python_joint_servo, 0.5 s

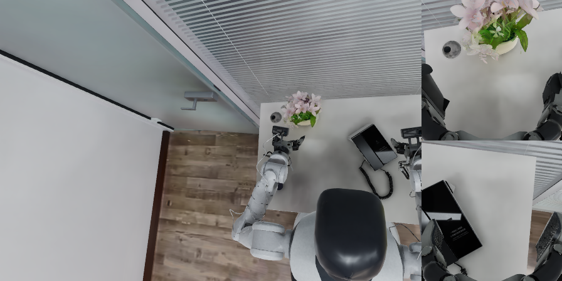R joints -89 -74 90 -126 -74 1 65, 454 -244 188, 79 12 -61, 16 -99 1, 120. L joints 88 -59 -80 -127 63 17 -57, 455 234 220, 81 -13 -58, -16 -99 1, 120. Camera 151 -3 1591, 17 42 -89, 9 -91 -41
right.servo_j([-1.557, -1.283, 1.573, -2.196, -1.292, 0.016, 1.128])
right.gripper.move(0.120)
left.servo_j([1.527, -1.026, -1.403, -2.223, 1.099, 0.295, -0.988])
left.gripper.move(0.120)

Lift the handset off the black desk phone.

right.servo_j([-1.587, -1.303, 1.315, -2.227, -1.628, 0.122, 1.154])
right.gripper.move(0.098)
left.servo_j([1.653, -1.032, -1.458, -2.348, 1.223, 0.436, -0.942])
left.gripper.move(0.105)
